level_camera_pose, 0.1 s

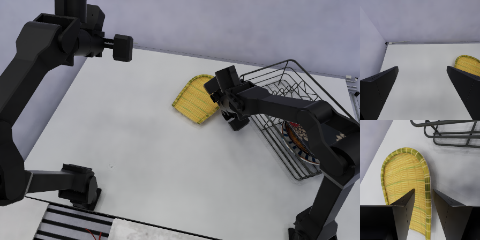R 148 654 497, -8 80 59, 57 52 -64, 30. L -199 426 527, 15 64 75, 98 1 -20, 86. Camera 709, 0 84 55, 100 -1 0
R537663374492580559557552436030 L450606382515564575598501480086

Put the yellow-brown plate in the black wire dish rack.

R536666375492580559557552436030
